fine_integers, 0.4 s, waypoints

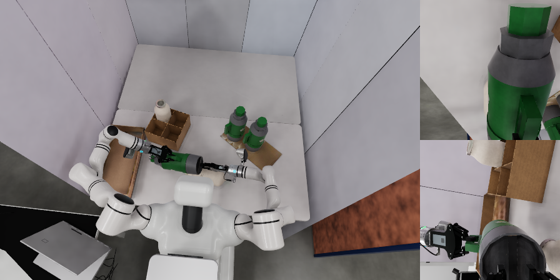R 323 -3 175, 16 95 -27, 10 -29 -95, 32. L 340 156 206, 0 -76 -65, 98 -12 15, 16. Camera -128 -49 1354, 46 2 -89, 9 -100 2
32345,-345,17516,-18521,162,-2249,3153,33958,15602,20594,18384,15121,-6961,1594

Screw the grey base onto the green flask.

32912,2252,16733,-18541,113,-2247,3144,33957,15601,20595,18368,15128,-6966,0
